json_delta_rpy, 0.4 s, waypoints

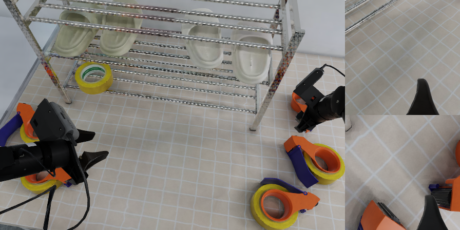R 502 -301 119, 44 2 -90, 71 -62 34, 43. L 242 218 238, 59 -51 -63, -68 -74 -3, 51. Camera 13 2 768, 54 10 -84, 18 -98 0

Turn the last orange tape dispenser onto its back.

{"right": {"position": {"x": 85.3, "y": -6.4, "z": -5.8}, "rotation": {"roll": 18.8, "pitch": -2.0, "yaw": -21.2}, "grip": 0.42}, "left": {"position": {"x": -1.6, "y": 1.3, "z": -11.7}, "rotation": {"roll": 0.1, "pitch": 2.4, "yaw": -0.1}, "grip": 0.51}}
